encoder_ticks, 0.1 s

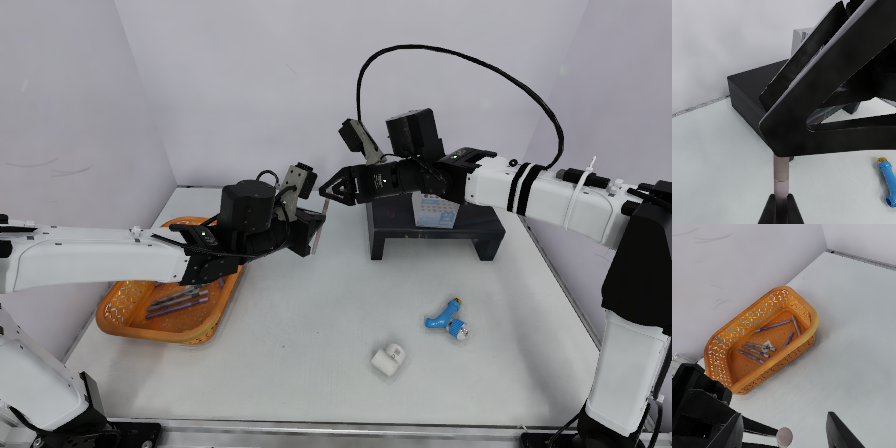R joints 43 108 97 -17 -26 16, 360 26 290, 30 85 -43, 76 -48 -44, 47. L joints -50 89 56 15 -9 -7, 332 48 241, 73 -62 -29, -63 -77 7, 7. Camera -169 10 668, 75 1 -66, 2 -100 1
2533,3277,3154,1856,1757,2230,47,1481,3059,2690,2222,1949,1966,7

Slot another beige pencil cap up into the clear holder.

2543,3270,3158,1864,1776,2242,31,1484,3046,2697,2224,1951,1965,0
